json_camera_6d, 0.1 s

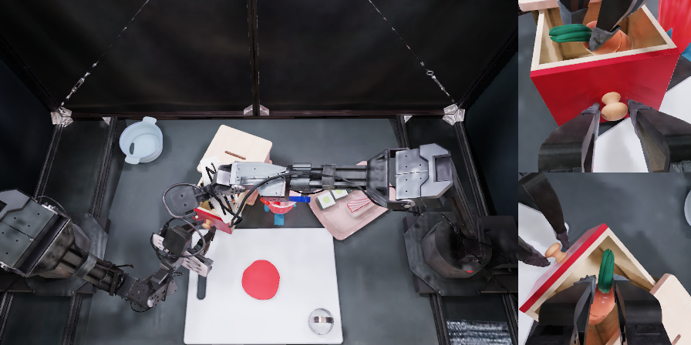R -120 60 908, -36 26 90, -37 -92 12, 11. L -132 136 920, 50 -56 66, 85 47 -24, 23. Camera 937, -2 -45 -89
{"right": {"position": [-0.120, 0.060, 0.908], "rotation": [-0.856, 0.288, -0.429, -0.369, -0.922, 0.117], "gripper": 0.011}, "left": {"position": [-0.132, 0.136, 0.920], "rotation": [0.176, -0.680, -0.712, 0.850, 0.470, -0.238], "gripper": 0.023}}

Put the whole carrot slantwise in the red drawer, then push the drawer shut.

{"right": {"position": [-0.115, 0.057, 0.913], "rotation": [-0.853, 0.283, -0.438, -0.364, -0.925, 0.110], "gripper": 0.000}, "left": {"position": [-0.132, 0.136, 0.920], "rotation": [0.176, -0.681, -0.711, 0.851, 0.469, -0.238], "gripper": 0.000}}
